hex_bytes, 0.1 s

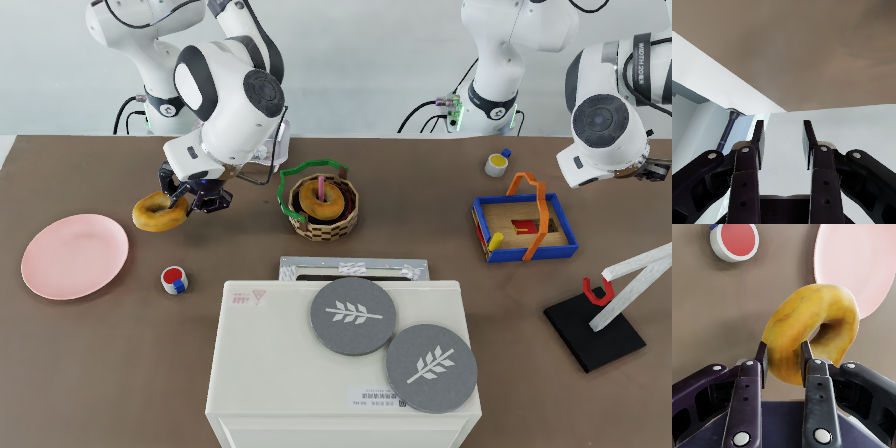R -265 773 606, -52 85 6, -84 -52 14, 29. L 574 710 662, 60 70 39, -73 26 63, 34. Camera 887, 2 80 59, 100 -3 0

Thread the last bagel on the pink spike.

7736EE7288038307ADFFF8008008008008008009D3
